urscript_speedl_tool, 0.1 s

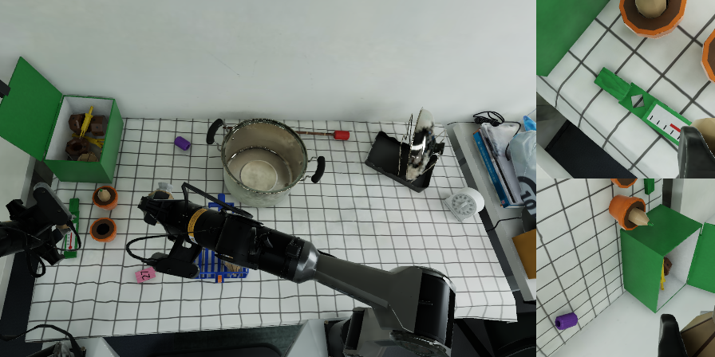R -107 595 233, -63 64 43, -71 -70 0, 46. L -328 746 239, 15 88 44, 66 24 -71, 23. Camera 864, 14 88 46, 99 -16 0

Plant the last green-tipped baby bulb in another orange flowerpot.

speedl(in_tool([0.051, -0.126, 0.035, 0.47, 0.13, -0.21]), a=5) # right
rq_move(255) # right
speedl(in_tool([-0.014, 0.053, 0.038, -0.40, 0.18, -0.25]), a=5) # left
rq_move(255) # left
